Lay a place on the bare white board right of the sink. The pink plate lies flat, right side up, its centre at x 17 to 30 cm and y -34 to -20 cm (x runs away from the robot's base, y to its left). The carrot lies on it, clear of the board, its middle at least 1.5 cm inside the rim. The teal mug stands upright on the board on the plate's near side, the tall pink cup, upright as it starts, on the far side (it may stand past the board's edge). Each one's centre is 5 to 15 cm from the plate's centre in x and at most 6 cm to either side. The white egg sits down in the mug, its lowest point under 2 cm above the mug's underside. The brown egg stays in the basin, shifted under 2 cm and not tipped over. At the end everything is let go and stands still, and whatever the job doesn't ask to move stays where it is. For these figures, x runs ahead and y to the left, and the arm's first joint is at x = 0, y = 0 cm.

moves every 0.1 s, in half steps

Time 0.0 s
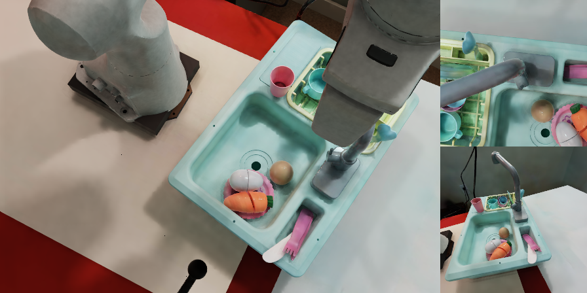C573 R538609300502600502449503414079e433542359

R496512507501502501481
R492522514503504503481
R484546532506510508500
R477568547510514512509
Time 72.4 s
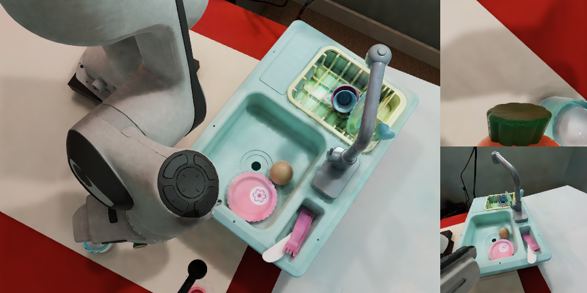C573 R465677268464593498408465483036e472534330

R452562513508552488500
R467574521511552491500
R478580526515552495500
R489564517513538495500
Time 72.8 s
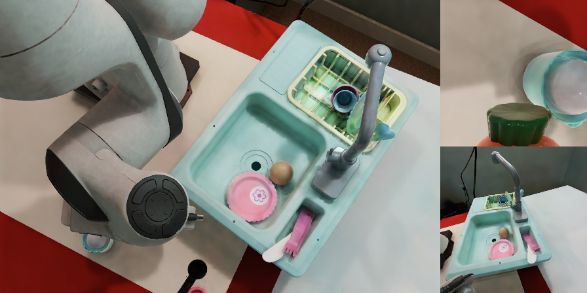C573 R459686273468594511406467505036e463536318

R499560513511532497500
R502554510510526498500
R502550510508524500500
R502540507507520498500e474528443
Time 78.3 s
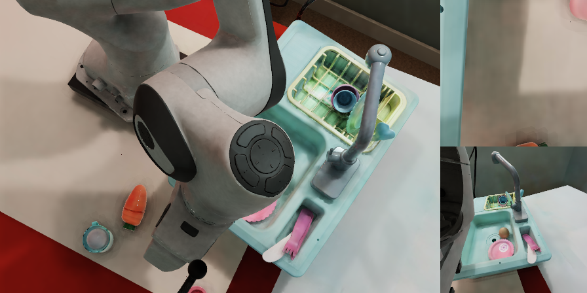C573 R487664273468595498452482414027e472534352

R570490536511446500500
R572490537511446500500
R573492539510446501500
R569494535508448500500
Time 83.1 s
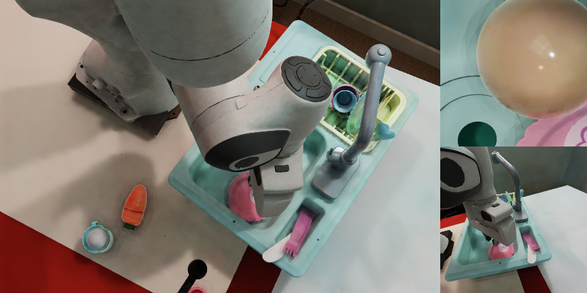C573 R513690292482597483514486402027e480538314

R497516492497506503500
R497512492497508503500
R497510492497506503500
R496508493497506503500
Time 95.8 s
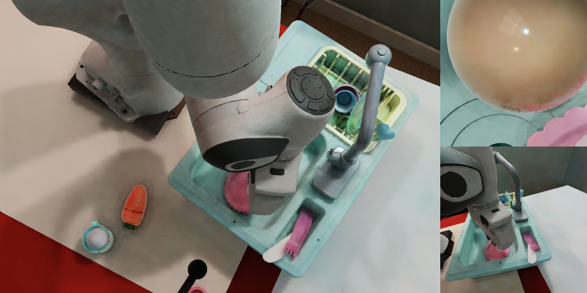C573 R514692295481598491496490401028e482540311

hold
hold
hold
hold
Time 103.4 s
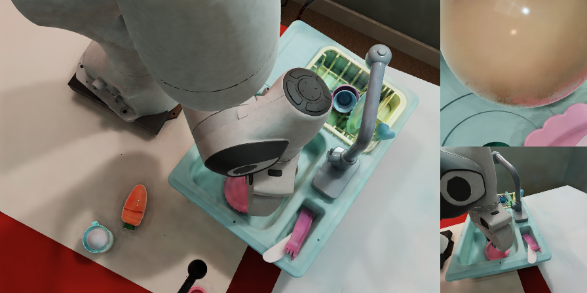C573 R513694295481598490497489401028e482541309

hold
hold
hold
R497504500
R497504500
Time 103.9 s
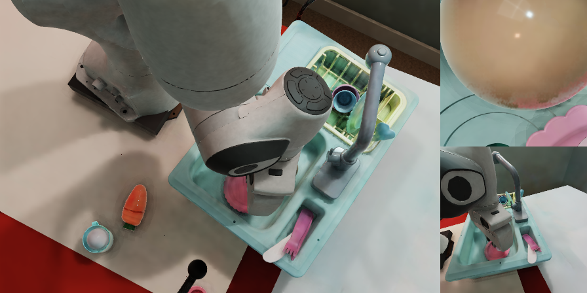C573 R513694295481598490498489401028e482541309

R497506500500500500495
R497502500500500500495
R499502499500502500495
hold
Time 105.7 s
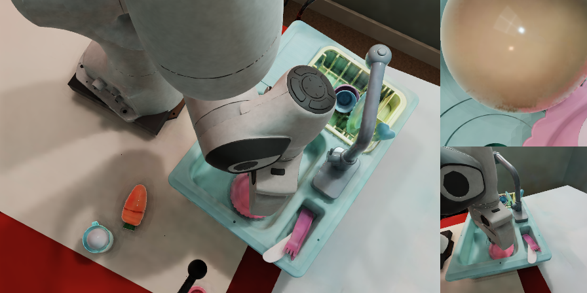C573 R514693295481598490497489401000e482540311

R494500503
hold
hold
hold
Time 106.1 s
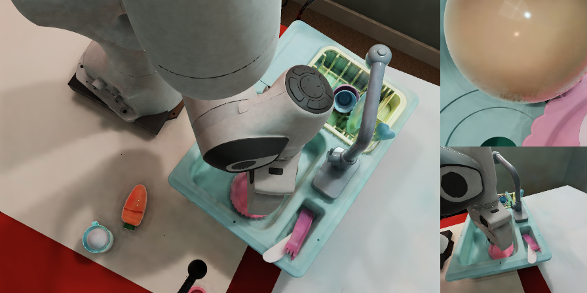C573 R513693295481598490497489401000e482540311

R501502499
R501504499
R501506499
R500500500500500500500
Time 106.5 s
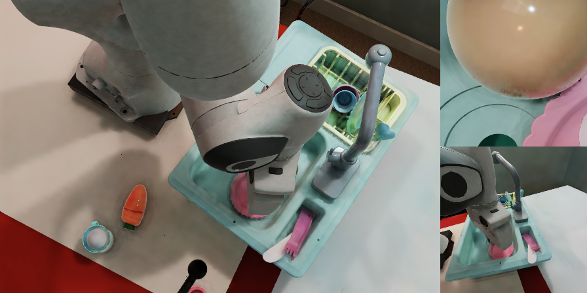C573 R513693295481598489499489401000e482540311

hold
hold
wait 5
R500496500
R500490500500498500500
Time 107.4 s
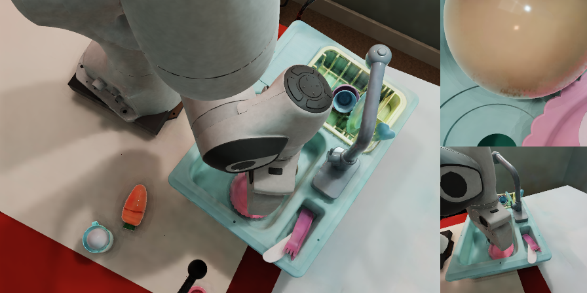C573 R513693295481598490498489401000e482540312

R503486497501494496525
R503484494503488494525
R504488493504486493520
R503492491504484493500
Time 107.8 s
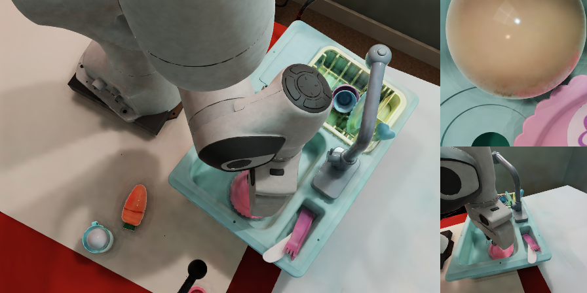C573 R514691294483598490501490401026e481539314

R503500494504486493500
R504506496504486493500
R503510497503490494500
R501516496504492496500
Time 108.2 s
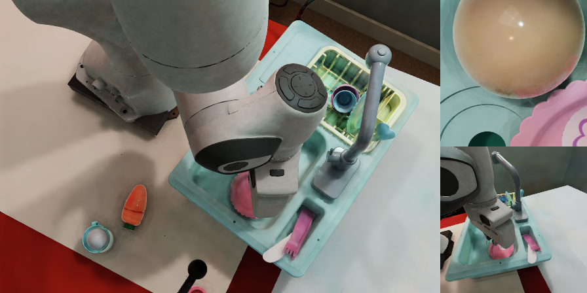C573 R514690293486598489507490401025e480539314

R503518497
R504522498
R507520498
R508518497
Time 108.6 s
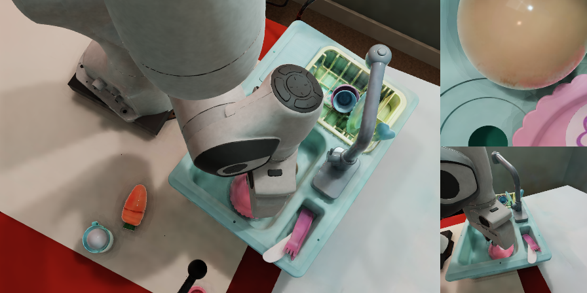C573 R513691294486598489509490401025e480539312

R508516497
R508516497
R508514497
R507514498
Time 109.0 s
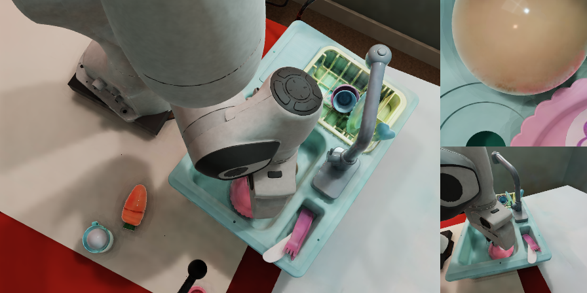C573 R513692293487599489509490401025e480540311

R506510500
R504506501
R503502500
hold
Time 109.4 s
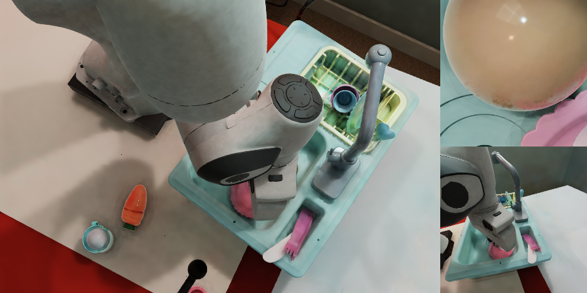C573 R514694293487599492508492401025e481541308

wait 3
R500498500
hold
R500500500
hold
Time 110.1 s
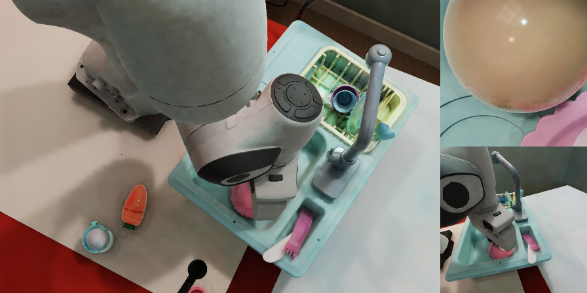C573 R514694293488599491508492401025e481541307

R500502500
hold
hold
hold
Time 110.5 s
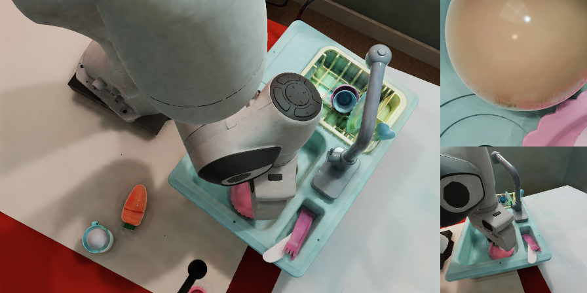C573 R514694293488599491508492401025e481541307

hold
hold
R500504500
R500506500
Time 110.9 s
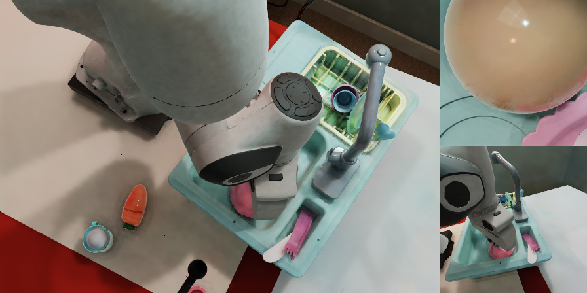C573 R514694293488599491508492401025e481541307

R500506500
R500508500
R500506500
R500506500
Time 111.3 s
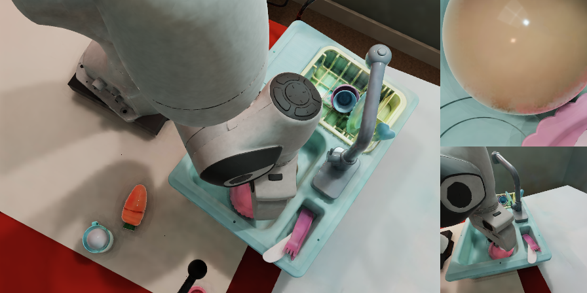C573 R514694293488599490508491401025e481542307

R499504501
R499504501
R497504500
hold
hold
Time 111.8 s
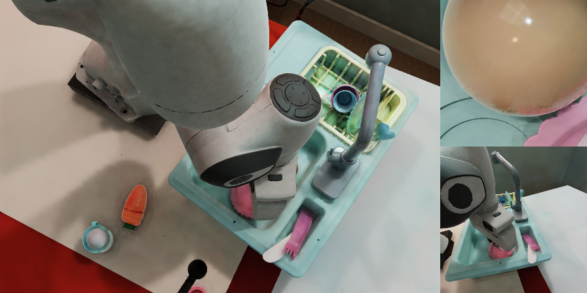C573 R514694293488599491508492401025e481542306

hold
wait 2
R500502500499500501495
R500502500499500501495
R500504500
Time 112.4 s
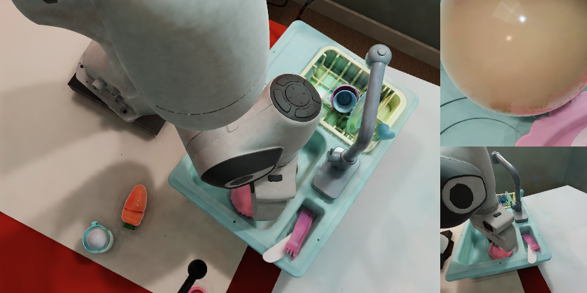C573 R514694293488599490508491401017e481542306

R500504503
R500504503
hold
hold
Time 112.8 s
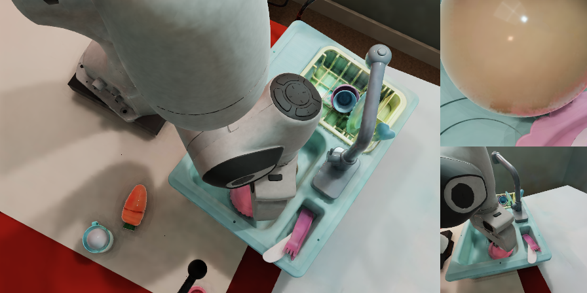C573 R514695293488599490508491401017e482542306

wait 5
R500504503500500500495
R500504503500500500495
R500504503503500500495
hold
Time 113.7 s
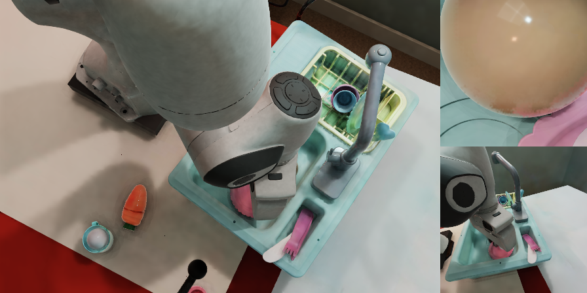C573 R514695293488599489508490401015e482542306

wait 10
R497498500503500500495
R496494499503500500504
R494488500
R493482499
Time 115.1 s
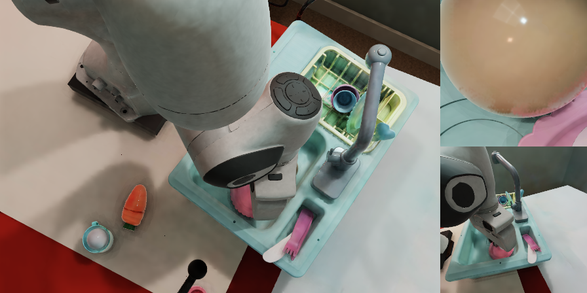C573 R514694293487599490507491401014e482542307

R490474499503500503500
R487468499
R486462498499498504500
R483458495497498506500
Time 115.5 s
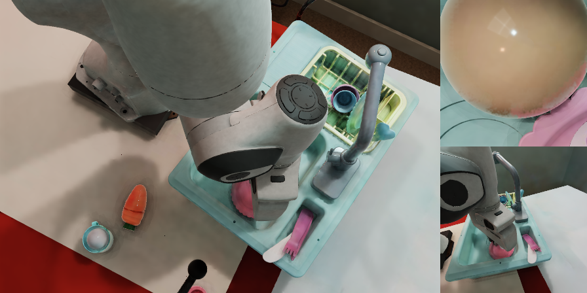C573 R515693293486599492506493400013e481541309

R480456495496496507500
R480456495496496507504
R479456494496496507500
R479456494496496507500
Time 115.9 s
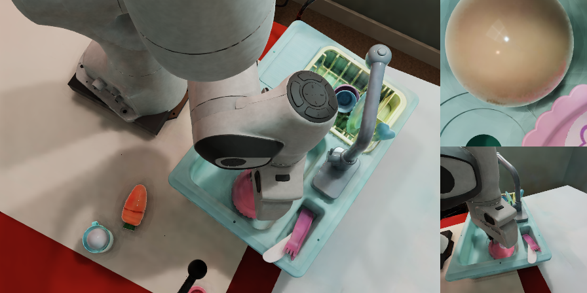C573 R515689293482598493506494400010e481538317

R479456494493496507504
R480458495493496507500
R480458495493496507500
R481458496495496509504
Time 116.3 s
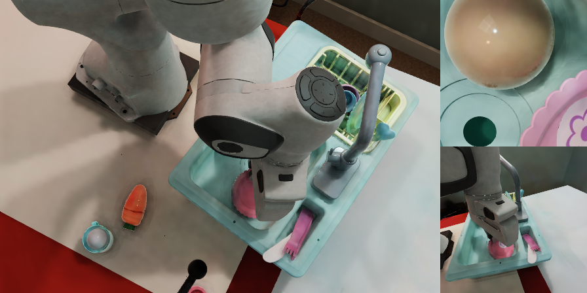C573 R514686292479597493506494400008e480536324

R483456498495496509500
R484456496493496507500
R486454498493496504500
R486452498494498503500
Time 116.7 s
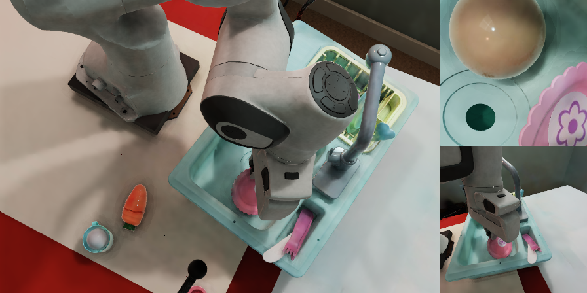C573 R514682292475597492506494400006e479534332

R487448496496502502504
R490442496496506499500
R491438495497510497500
R494436495497514497500
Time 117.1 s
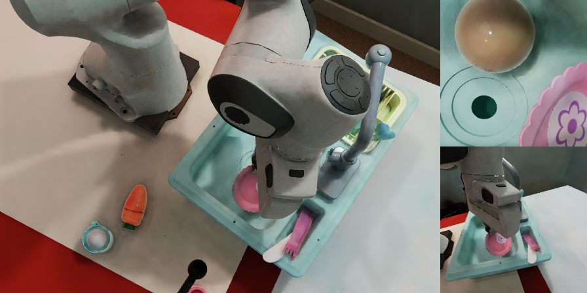C573 R515676292474596494500494400006e476533340

R496430493497520497500
R500426492498526496500
R498420487498536493500
R497416483500544492500
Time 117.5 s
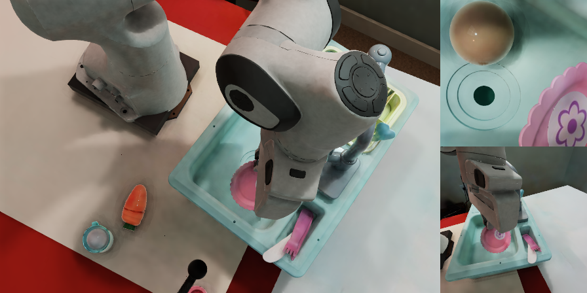C573 R515669292472596498488494401006e471533348

R484420476500550489500
R471424473500554489500
R451436465500554486500
R434446460498556484500
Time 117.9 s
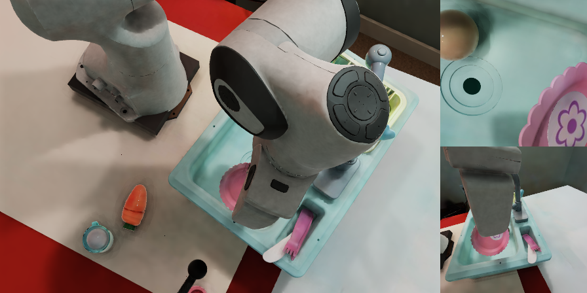C573 R512659287476597506461496408006e465534355

R418462453497554483500
R409476453495554482500
R424486467495542485500
R423500471495540485500
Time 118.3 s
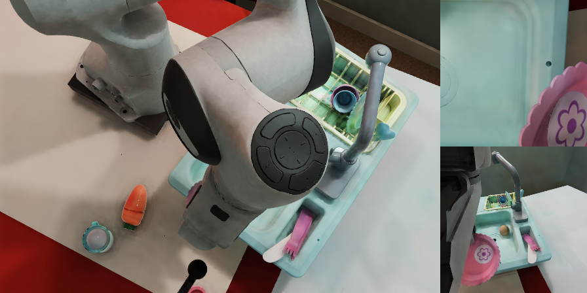C573 R500656280483598512439499420006e463535357

R424508473494540483500
R428512474492536485500
R427524470492538485500
R427534467491538486500
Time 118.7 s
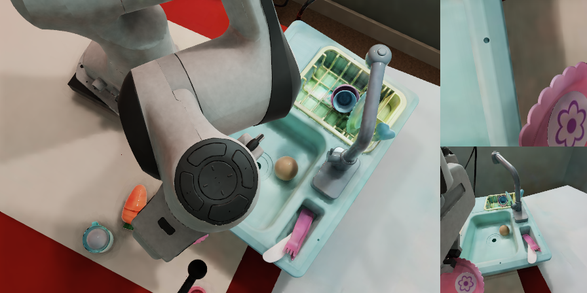C573 R490658276490599514426502433006e463534356

R432538467491536486500
R434550462494538489500
R436558460494540492500
R442556459496538493500
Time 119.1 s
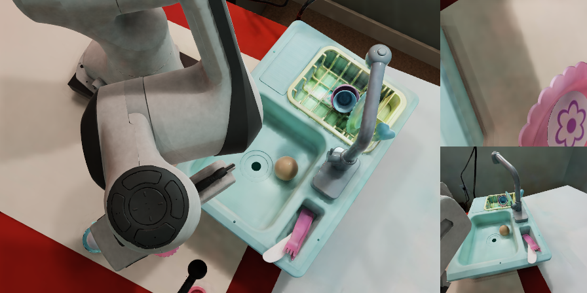C573 R480665271496599513415504447006e465533348

R449562452496540496500
R454566443496542499500
R463560440497538500500
R470558442499534501500
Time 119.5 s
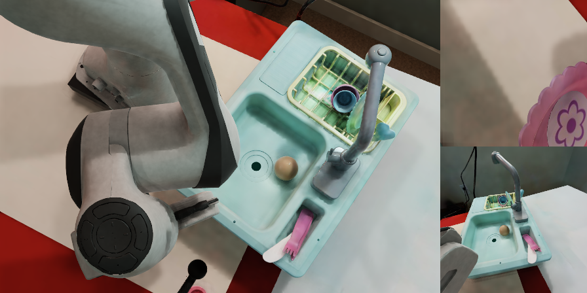C573 R475673266499599514407504463006e466533334

R476554444497530503500
R480546448497526503500
R483538454497522503500
R485530461496518502500
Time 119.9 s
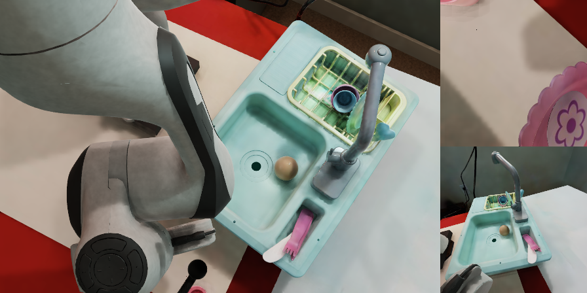C573 R472681260498599516403502476006e468536319

R485522467494514503500
R486516471493510502500
R486514474493508502500
R488512475493508502500
